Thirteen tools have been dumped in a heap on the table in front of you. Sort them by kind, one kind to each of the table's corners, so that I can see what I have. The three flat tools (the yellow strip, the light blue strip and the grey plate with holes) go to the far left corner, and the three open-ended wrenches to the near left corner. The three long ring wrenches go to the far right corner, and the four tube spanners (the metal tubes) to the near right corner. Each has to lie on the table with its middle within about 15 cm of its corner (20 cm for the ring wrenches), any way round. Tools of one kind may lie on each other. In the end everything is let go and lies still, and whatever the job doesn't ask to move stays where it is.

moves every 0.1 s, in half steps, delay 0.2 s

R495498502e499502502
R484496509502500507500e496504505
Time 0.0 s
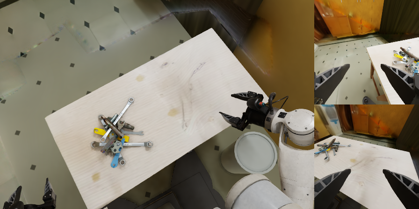C571 R559705320434558549559499581083e590684213 L396702250476555580596503527083e469694152

R465490519503500514500e491510512
R450488526506500519500e487516519
R432480535506500525500e485520524
R417474540505500532500e480524531
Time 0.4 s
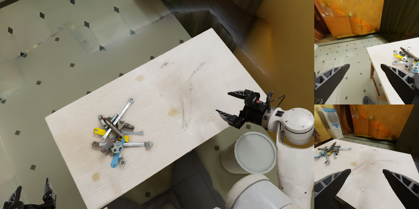C571 R555704322431552550559502581083e589686215 L396702250476555580596503527083e469694152

R405466544503498537500e476526538
R394458546502498541500e473528545
R382452549501498545500e467528550
R373444545498496546500e463528555
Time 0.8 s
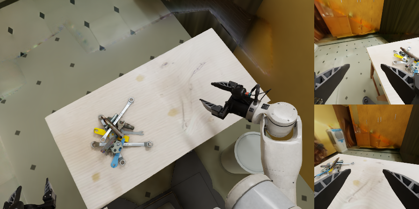C571 R537697330421532551558513581083e585690221 L396702250476555580596503527083e469694152

R366438541494494547500e461526560
R359434536489492547500e457524565
R351432529484488545500e453520570
R344432518479484541500e449516575
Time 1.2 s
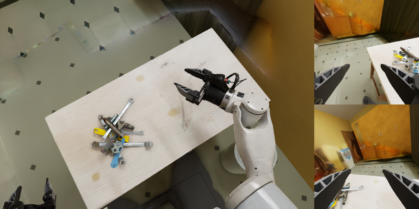C571 R512685340413505549548534581083e577695232 L396702250476555580596503527083e469694152

R336432506476482536500e447510576
R331436492474478531500e446504578
R325442472470472523500e445496582
R321450454470468512500e445490582
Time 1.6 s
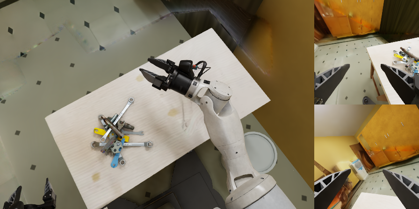C571 R480671343410487541526559576083e567698247 L396702250476555580596503527083e469694152

R322460433471464504500e443482581
R327472414472462494500e443476579
R337490398476462485500e446468578
R353506383479462475500e449462577
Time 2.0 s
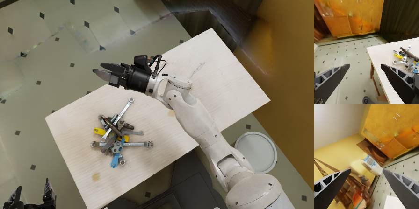C571 R449663335405485526506575565083e557697261 L396702250476555580596503527083e469694152

R371528374484462467500e450456573
R394546370489462460500e451450570
R422568376494464451500e455444566
R449584388502468448500e458440561
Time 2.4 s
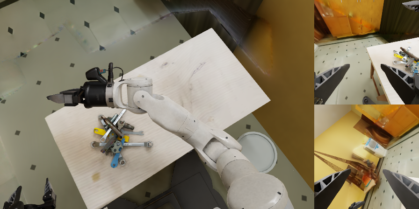C571 R416666308400508497505586551083e545688277 L396702250476555580596503527083e469694152

R477596404507472445500e462438557
R504606425510476442500e467436550
R526608452516482440500e470432547
R547606477517486440500e474432542
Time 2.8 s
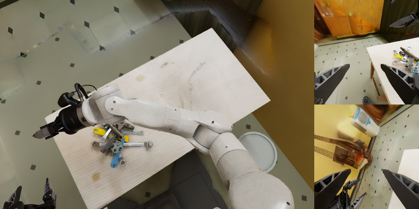C571 R407681287411539478523582552083e538678288 L396702250476555580596503527083e469694152

R562598499519488443500e478432537
R575590523522490444500e482434532
R581576540524494447500e484436526
R583560552522498451500e487440523
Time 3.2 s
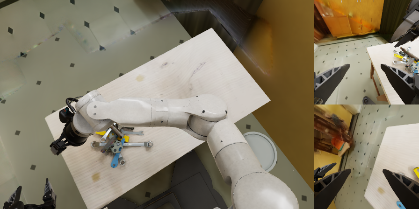C571 R418705280443578475550557565083e532663297 L396702250476555580596503527083e469694152

R585546559521500454500e491444520
R583534564521502461500e494448517
R577522564519502464500e495454513
R570514559516502468500e495458509
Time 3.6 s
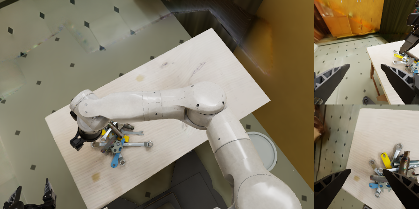C571 R435717289474596487564527572083e529651301 L396702250476555580596503527083e469694152

R556506552513502475500e495464507
R544502542511502481500e498472506
R533498531509502486500e499480504
R520498520505502491500e499488502
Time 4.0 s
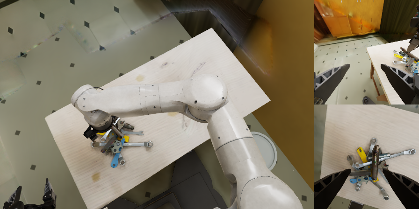C571 R449720299495600497568506573083e528644303 L396702250476555580596503527083e469694152

R509498512e500496500
R502500505
hold
hold
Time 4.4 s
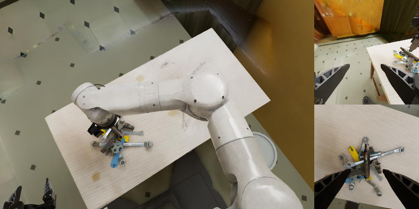C571 R452720303500600500569500572083e528642304 L396702250476555580596503527083e469694152

hold
R499508502500500500460
R500516500500500500460
R501522498500500500465
R501522498500500500484e494488500
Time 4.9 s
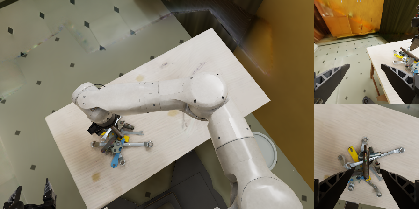C571 R452721303500600500569500572060e528642304 L396702250476555580596503527083e469694152

R501522498500500500494e492484499
R502518505
R501520503
R500522500
